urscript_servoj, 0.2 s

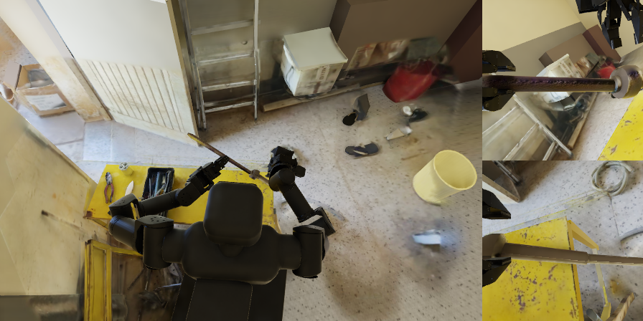R joints -20 -23 33 -102 -132 -46 -84, 491 -152 148, 23 28 -93, -97 18 -19, 46. L joints -30 52 -73 -108 -77 23 -7, 514 81 221, 81 -57 -16, 25 58 -77, 21. Camera -172 -31 1370, 51 2 -86, 6 -100 1
servoj([-0.3567, -0.3953, 0.5692, -1.7782, -2.2957, -0.7999, -1.4604]) # right
rq_move(142) # right
servoj([-0.5269, 0.9071, -1.2806, -1.8794, -1.3519, 0.3972, -0.1145]) # left
rq_move(204) # left

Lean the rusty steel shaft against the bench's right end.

rq_move(141) # right
servoj([-0.5609, 0.8398, -1.3162, -1.7625, -1.5222, 0.4046, 0.0301]) # left
rq_move(255) # left
